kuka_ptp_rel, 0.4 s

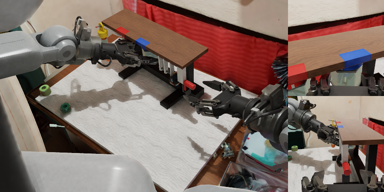R joints 24 -9 -81 121 72 7 -19, 462 -200 168, 67 70 -26, 72 -69 0, 72. L joints 151 56 -103 -78 -81 5 21, 638 -68 152, 37 -85 -39, -92 -40 0, 60. Camera -123 -199 736, 69 16 -70, 12 -99 -12

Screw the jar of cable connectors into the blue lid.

R: GRIP(72.7)
L: PTP_REL {A1 -0.04, A2 -0.56, A3 -0.21, A4 -2.12, A5 -0.78, A6 0.89, A7 -3.65}
L: GRIP(52.2)
